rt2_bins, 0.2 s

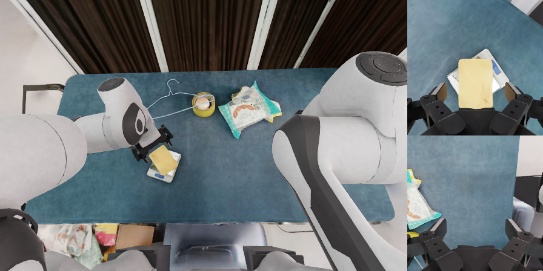R 331 -247 321, 2 1 -100, -100 -1 -2, 85. L 393 166 126, -22 -17 -96, -62 79 0, 85. Camera 128 -26 878, 41 3 -91, 1 -100 -3

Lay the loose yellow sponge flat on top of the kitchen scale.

1 128 128 128 128 128 128 0 128 128 128 128 128 128 0
